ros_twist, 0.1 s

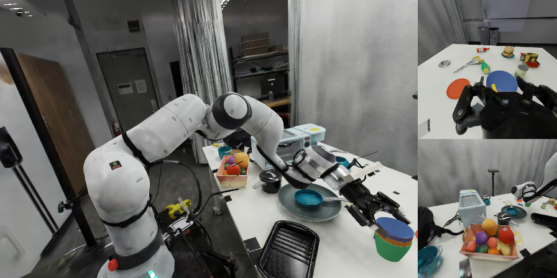R 654 -327 106, -16 -89 -42, -98 18 0, 88. Camera 52 -434 607, 41 86 -31, 86 -48 -17

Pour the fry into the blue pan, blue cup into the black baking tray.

twist: {linear: {x: -0.003, y: 0.001, z: -0.002}, angular: {x: 0.00, y: 0.00, z: 0.00}}
gripper: {position: 0.088}
